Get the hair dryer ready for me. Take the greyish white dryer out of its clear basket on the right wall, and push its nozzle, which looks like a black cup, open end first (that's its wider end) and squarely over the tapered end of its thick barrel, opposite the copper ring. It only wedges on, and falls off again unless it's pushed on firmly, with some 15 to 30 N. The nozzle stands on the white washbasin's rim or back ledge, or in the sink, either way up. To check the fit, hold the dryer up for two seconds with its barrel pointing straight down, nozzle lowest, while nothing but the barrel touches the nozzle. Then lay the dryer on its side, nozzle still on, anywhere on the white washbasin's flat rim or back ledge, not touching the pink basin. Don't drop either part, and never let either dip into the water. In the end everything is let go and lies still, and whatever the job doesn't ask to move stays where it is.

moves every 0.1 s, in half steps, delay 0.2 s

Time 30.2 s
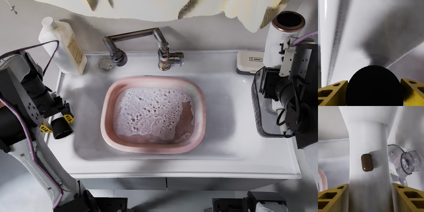C565 R568626328522565573598487482045 L411686319520588457590501544071

R499506498 L507480486493504498500
R499506498 L505480488493504498500
R499506498 L504482491
R499506498 L492492517519502509500
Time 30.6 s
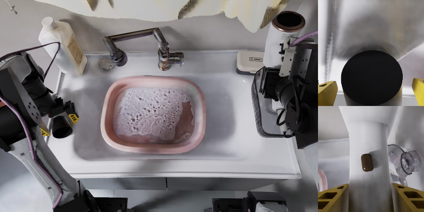C565 R568626328522565573598487482045 L411687318521587455590500543085

R499504498 L480502542542500520500
L475496554569500534500
L471486562590500542500
L469478564604500549500
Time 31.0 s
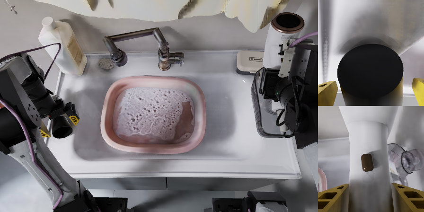C565 R568627328522565573598487482045 L412686317519589459590500543085

L466476573611500551500
L461476581611500553500
L458472585611500553500
L459466587609500552500
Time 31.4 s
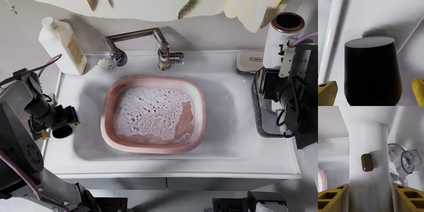C565 R568627328522565573598487482045 L412684316501600498591500542085

L460454585608500550500
L462448582603500547500
L463442578599500544500
L466446569585498540500
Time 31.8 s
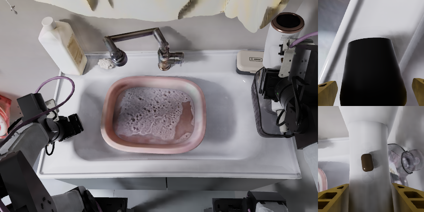C565 R568627328522565573598487482045 L412687317483591537591500542085

L470448560573498534500
L473450553559498528500
L477456545547500521500
L479452545538500517500
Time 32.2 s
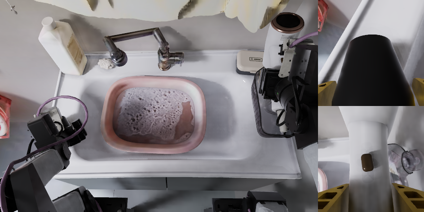C565 R568627328522565573598487482045 L411690318472576558591500542085

L480450541533500514500
L481450538528498513500
L483458531526498512500
L484462527523498510500
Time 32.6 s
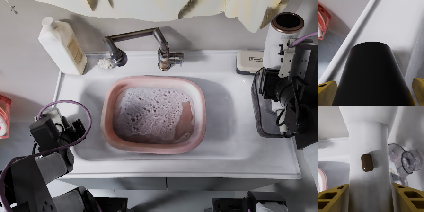C565 R568627328522565573598487482045 L410690320470570564591500542085

L486464526521500509500
L488466524519500509500
L489468521517500508500
L490474517514498507500
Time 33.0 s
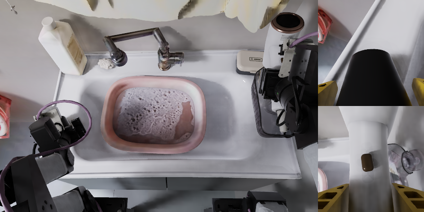C565 R568627328522565573598487482045 L410688321469567567591500542085

L493480512510498506500
L496486507507500502500
L499494504
hold
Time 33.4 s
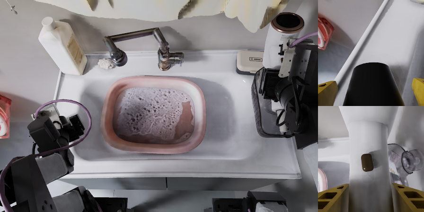C565 R568627328522565573598487482045 L409685323467563571591500542085

hold
hold
hold
L499502498500500500500
